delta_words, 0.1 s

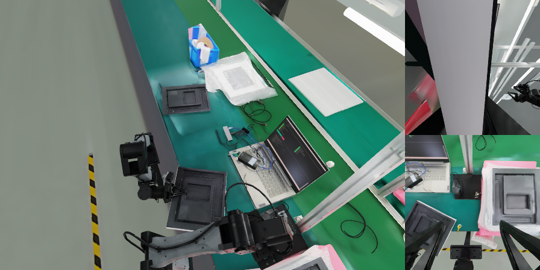R 183 761 165, 43 88 18, 36 1 -93, 98. L -98 1057 435, 100 6 2, 6 -100 0, 24. Camera 1075, -1 81 59, 100 1 0

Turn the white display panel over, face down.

R right 0 L right 1 up 2 away 4 tipaway 1 ccw 1 tipright 1 open 10
